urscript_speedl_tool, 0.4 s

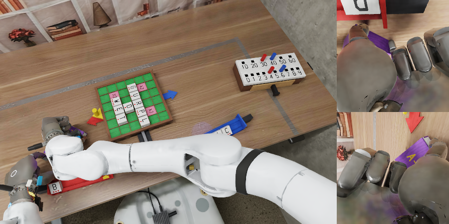R -322 739 290, 31 70 65, 90 1 -45, 76, tips -74 -122 232, -71 -214 231, -30 -138 133, -6 -138 135, 8 -150 123. L -386 768 174, 13 97 22, -87 0 50, 50, tips -69 136 222, -71 199 223, -35 150 122, -17 156 123, 5 158 114. Camera 783, 0 90 44, 100 0 0

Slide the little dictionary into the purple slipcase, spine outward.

speedl(in_tool([-0.012, 0.006, -0.007, -0.06, -0.11, 0.05]), a=5) # right
rq_move(73) # right
set_thumb([0.000, 0.000, 0.000]) # right
set_index([0.000, 0.000, 0.000]) # right
set_middle([0.000, 0.000, 0.000]) # right
set_ring([0.000, 0.000, 0.000]) # right
set_little([0.000, 0.000, 0.000]) # right
speedl(in_tool([0.000, 0.000, 0.000, 0.00, 0.00, 0.00]), a=5) # left
rq_move(120) # left
set_thumb([0.000, 0.000, 0.000]) # left
set_index([0.000, 0.000, 0.000]) # left
set_middle([0.000, 0.000, 0.000]) # left
set_ring([0.000, 0.000, 0.000]) # left
set_little([0.000, 0.000, 0.000]) # left
